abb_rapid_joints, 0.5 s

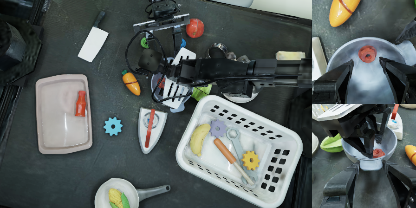R joints 33 39 3 -69 81 134, -73 -3 53, 84 40 -36, 43 -90 0, 39. L joints 0 18 19 -5 33 9, -8 12 31, -5 -34 -94, -99 11 2, 43. Camera 171 14 753, -16 -3 -99, -23 97 1
T_ROB_R: MoveAbsJ [33.2,39.4,3.4,-68.8,81.2,134.3], vmax, fine, tool0;
T_ROB_R: g_MoveTo 39.0;
T_ROB_L: MoveAbsJ [0.0,18.1,18.8,-4.9,32.9,9.1], vmax, fine, tool0;
T_ROB_L: g_MoveTo 43.4;

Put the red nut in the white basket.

T_ROB_R: g_MoveTo 32.8;
T_ROB_L: MoveAbsJ [-0.3,19.7,18.2,-5.1,31.4,9.0], vmax, fine, tool0;
T_ROB_L: g_MoveTo 43.2;
